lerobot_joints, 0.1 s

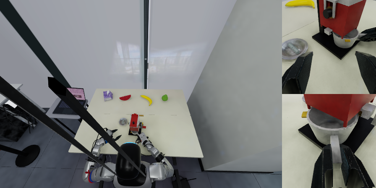R joints -15 -28 34 -18 28 23 -4, 294 -13 32, 74 58 -34, 61 -79 -1, 10. L joints 1 56 11 -17 -43 20 -44, 283 155 108, 61 -74 -29, -77 -64 1, 59. Camera -76 -66 1005, 67 3 -74, 1 -100 -3
{"right_j1.pos": -14.9, "right_j2.pos": -28.1, "right_j3.pos": 33.7, "right_j4.pos": -17.7, "right_j5.pos": 28.4, "right_j6.pos": 23.0, "right_j7.pos": -3.9, "right_grip.pos": 12, "left_j1.pos": 1.2, "left_j2.pos": 56.5, "left_j3.pos": 10.7, "left_j4.pos": -17.1, "left_j5.pos": -43.5, "left_j6.pos": 20.2, "left_j7.pos": -44.3, "left_grip.pos": 72}

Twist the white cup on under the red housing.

{"right_j1.pos": -15.5, "right_j2.pos": -24.1, "right_j3.pos": 34.5, "right_j4.pos": -17.5, "right_j5.pos": 27.1, "right_j6.pos": 25.7, "right_j7.pos": -10.2, "right_grip.pos": 9, "left_j1.pos": 1.2, "left_j2.pos": 56.5, "left_j3.pos": 10.7, "left_j4.pos": -17.1, "left_j5.pos": -43.5, "left_j6.pos": 20.2, "left_j7.pos": -44.3, "left_grip.pos": 73}
